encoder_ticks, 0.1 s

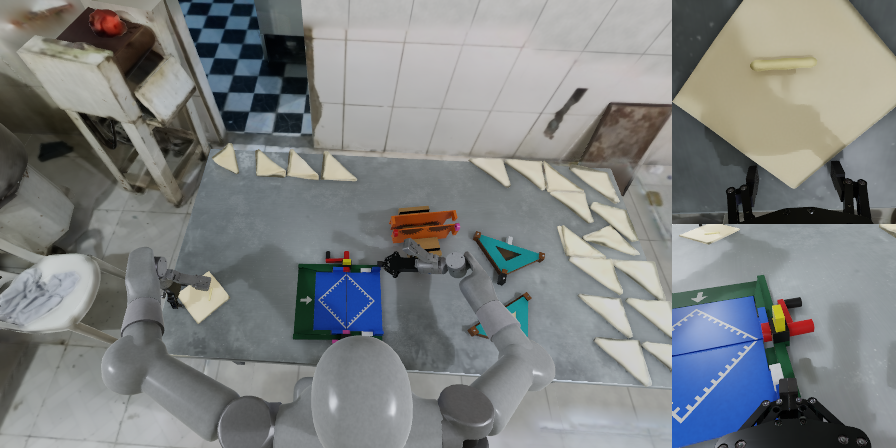R joints 48 48 -66 -68 50 -5 57, 496 -119 65, 19 90 -38, 98 -21 -1, 0. L joints -91 60 126 -44 -17 -23 -65, 410 588 15, 0 1 -100, -100 3 0, 70. Camera 14 45 1227, 49 -1 -87, -1 -100 0
2599,2598,1302,1279,2614,1987,2698,0,1012,2732,3477,1546,1854,1789,1309,70

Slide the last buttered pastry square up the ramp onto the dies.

2599,2598,1302,1279,2614,1987,2698,0,1016,2730,3477,1550,1853,1787,1312,71
